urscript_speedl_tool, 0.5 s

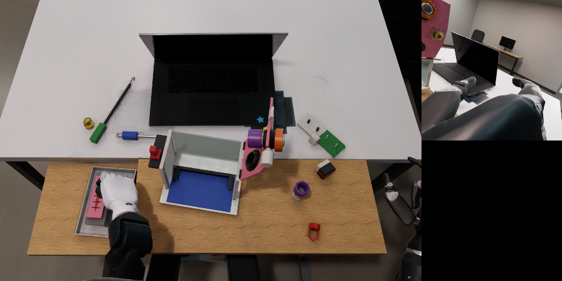R 378 651 277, -55 -7 83, 80 -33 50, 49, tips 11 86 165, 12 154 178, -5 101 117, -19 108 113, -38 117 110. L -246 848 289, -50 86 5, 8 -1 100, 22, tips 11 104 158, 11 152 161, 26 112 111, 34 109 111, 57 108 108. Camera 880, 0 88 47, 100 0 0

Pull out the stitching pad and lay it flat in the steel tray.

speedl(in_tool([0.000, 0.000, 0.000, 0.00, 0.00, 0.00]), a=5) # right
rq_move(66) # right
set_thumb([0.000, 0.000, 0.000]) # right
set_index([0.000, 0.000, 0.000]) # right
set_middle([0.000, 0.000, 0.000]) # right
set_ring([0.000, 0.000, 0.000]) # right
set_little([0.000, 0.000, 0.000]) # right
speedl(in_tool([-0.024, 0.002, 0.029, 0.00, -0.04, -0.01]), a=5) # left
rq_move(255) # left
set_thumb([0.000, 0.000, 0.000]) # left
set_index([0.000, 0.000, 0.000]) # left
set_middle([0.000, 0.000, 0.000]) # left
set_ring([0.000, 0.000, 0.000]) # left
set_little([0.000, 0.000, 0.000]) # left
